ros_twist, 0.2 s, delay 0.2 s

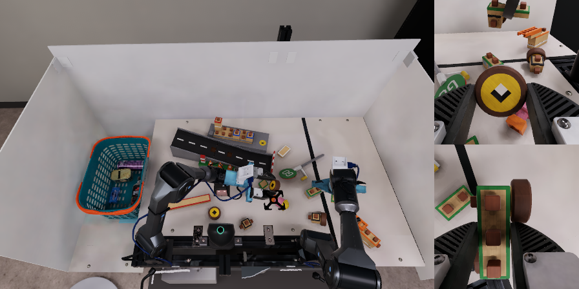R 172 -389 142, 25 -33 -91, -26 -93 27, 31. L 215 -166 92, -12 -97 -19, -99 12 -1, 51. Camera -196 35 1006, 56 2 -83, 0 -100 -2

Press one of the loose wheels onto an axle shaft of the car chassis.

right_twist: {linear: {x: -0.022, y: 0.043, z: -0.057}, angular: {x: 0.02, y: 0.05, z: 0.01}}
right_gripper: {position: 0.000}
left_twist: {linear: {x: 0.002, y: 0.001, z: -0.001}, angular: {x: 0.00, y: 0.00, z: 0.00}}
left_gripper: {position: 0.011}
